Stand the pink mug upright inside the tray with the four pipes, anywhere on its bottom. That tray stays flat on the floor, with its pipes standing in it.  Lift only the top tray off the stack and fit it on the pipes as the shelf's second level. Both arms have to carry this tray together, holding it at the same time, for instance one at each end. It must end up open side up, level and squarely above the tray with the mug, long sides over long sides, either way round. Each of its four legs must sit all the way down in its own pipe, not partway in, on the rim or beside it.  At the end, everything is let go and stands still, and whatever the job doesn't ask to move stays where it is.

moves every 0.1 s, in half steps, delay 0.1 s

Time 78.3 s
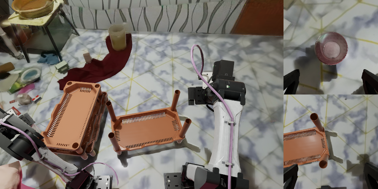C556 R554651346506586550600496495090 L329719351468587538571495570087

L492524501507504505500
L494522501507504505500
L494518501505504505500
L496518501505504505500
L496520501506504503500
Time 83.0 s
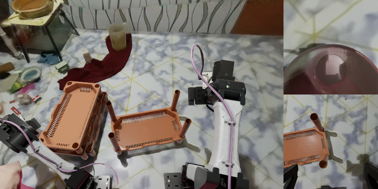C556 R554651346506586550600496495090 L320746358469585542573493568089

L498500500500500502472
L498498500500500502485
L500500500500500502489
L500500500502500500489
L500500500502500500489
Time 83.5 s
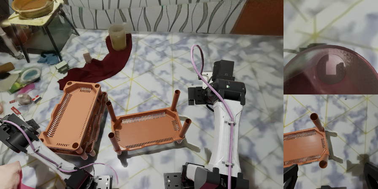C556 R554651346506586550600496495090 L320746358468585542573494568073

L500472500
L500446500
L500404500
L502362500
L501324504
L495352507505500507490
L503358506503500506490
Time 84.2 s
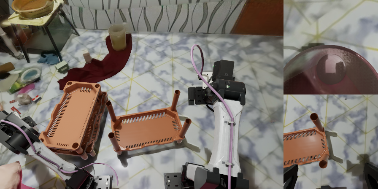C556 R554651346506586550600496495090 L321732358469586541573493569073

L524370503
L540360500
L548338501
L550324503
L561330498
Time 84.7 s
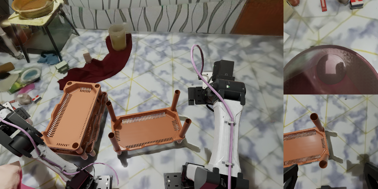C556 R554651346506586550600496495090 L324713359469586541573494568073

L572344494502496500490
L582356491
L588362490499494496490
L586362490
L585364485
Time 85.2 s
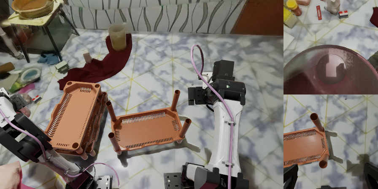C556 R554651346506586550600496495090 L337683361468585542573494568073

L561404482
L537442477
L519474476
L511484481
L506480487
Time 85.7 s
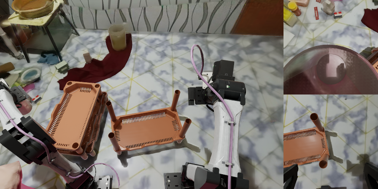C556 R554651346506586550600496495090 L345671361469586541573494568073

L505478491
L503476492
L503476494503498505490
L501478496503500505490
L500486500
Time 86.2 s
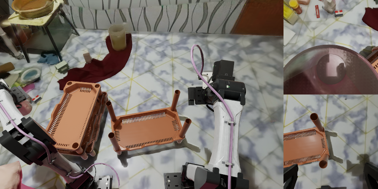C556 R554651346506586550600496495090 L346670360468586540572494569073

L498496502
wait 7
L500504502
hold
hold
hold
hold
hold
hold
L503504505
L516504516500502500490
L538506533498506498490
L563506553498512498490
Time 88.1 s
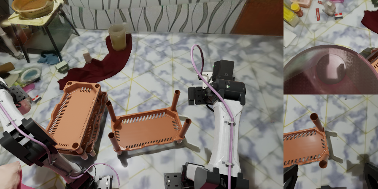C556 R554651346506586550600496495090 L347668361467585542572494569073

L591508569499516496490
L613508576497516495490
L633510579497518495490
L653512576495518495490
L672512568495520495490
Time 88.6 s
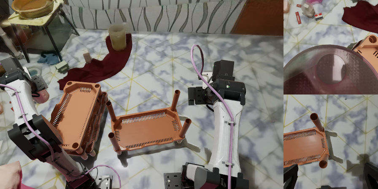C556 R554651346506586550600496495090 L368668378474585547583494556073

L690514556493520495490
L702516542491522495490
L713516523490522497490
L718514504490522499490
L720514486492522499490
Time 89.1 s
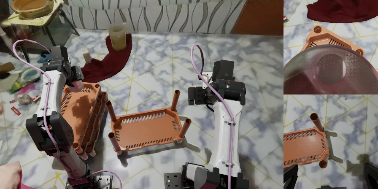C556 R554651346506586550600496495090 L412668392488585551594493534073

L717512465492522501490
L707510446494520503490
L696508428495520503490
L681506414495518503490
L663504403497518504490
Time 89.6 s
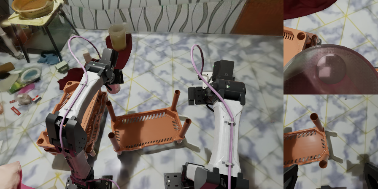C556 R554651346506586550600496495090 L462670387501586551599493508073

L643498397499516504490
L624496394501514506490
L603496395501512506490
L582496400501510506490
L559496411501508506490
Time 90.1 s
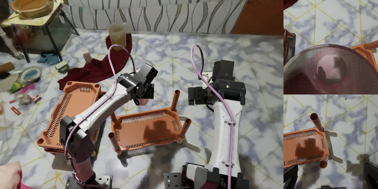C556 R554651346506586550600496495090 L497670368512585551599494488073

L539494425501504506490
L520494440501500504490
L500494460501496504490
L485494476501494504490
L476494487501492506490
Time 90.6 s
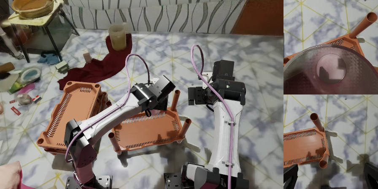C556 R554651346506586550600496495090 L509670356516585550598493480073

L473496490501494508490
L473498488501494508490
L475498489501496508490
L475498489501496506490
L479498491499496506490
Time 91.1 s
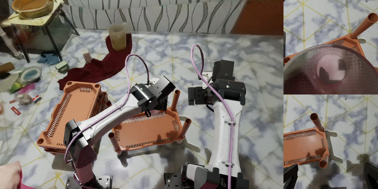C556 R554651346506586550600496495090 L508669356515585551598494481073

L487500494
L494502497
hold
hold
hold
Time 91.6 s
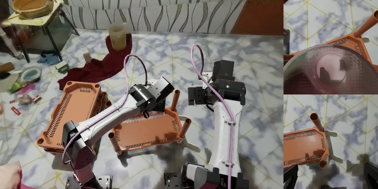C556 R554651346506586550600496495090 L506669354512585551598497483073

hold
R500500502505490497500 L502530502
R500500502509482491500 L502560502
R497498504512474489500 L502580502
R497492506518470488500 L507582505
R497488510520466487500 L514574512507500491490
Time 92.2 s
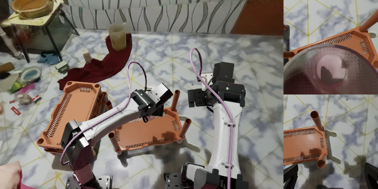C556 R555652345505586551600493502090 L504680353508587548599500483073

R495490509520466487500 L516568512510500489490
R494488511520464487500 L518568515510500487490
R494488513522464487500 L520568515510500487490
R492488511520464487500 L520568515508500489490
R490488511520462487500 L518574515507500491490
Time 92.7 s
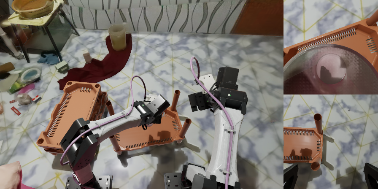C556 R555653345502581559597485518090 L503696352509587549599500483073

R490486511522462487500 L518584515505500493490
R492488511522464487500 L514596512503500494490
R490488511522462487500 L513602510
R490488513522462487500 L513600510
R488488513522462487500 L515594510505500495490
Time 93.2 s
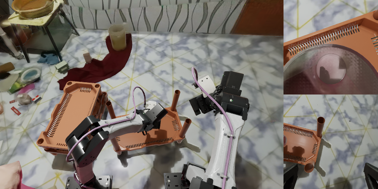C556 R556653345496575566591475534090 L503712353510586550599498483073

R488488511520464489500 L515586510505500495490
R489486509520466489500 L513574510503500494490
R489486509517470490500 L513560510503500494490
R487490506515474492500 L511552508503500494490
R487490506513478494500 L507546505
